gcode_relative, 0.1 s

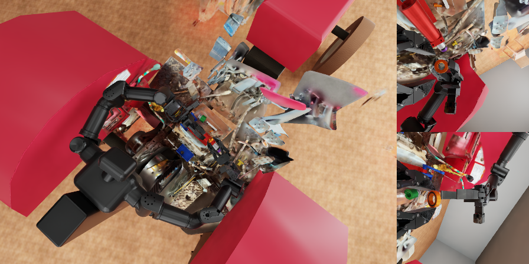R 487 -255 315, 27 96 -5, 87 -22 44, 38. L 474 -203 343, -1 -90 -43, -49 -37 79, 57. Camera 324 -289 1586, 12 10 -99, 66 -76 0

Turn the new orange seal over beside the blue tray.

T1 G91 G1 X-5.9 Y6.5 Z-2.1 A-3.3 B0.5 C1.4 S27.2
T2 G91 G1 X14.6 Y2.1 Z4.3 A0.0 B0.0 C0.0 S57.4
